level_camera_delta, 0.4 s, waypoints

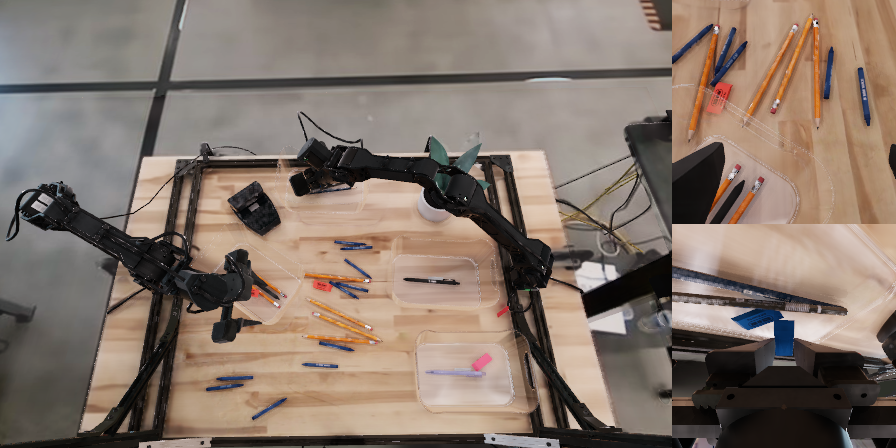R -78 997 612, -40 81 43, -85 -14 -51, 19. L -179 856 211, 69 73 -5, -5 -3 -100, 79. Camera 1033, -2 91 42, 100 2 0

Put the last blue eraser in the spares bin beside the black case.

R501498500500500500515 L500500500500500500501
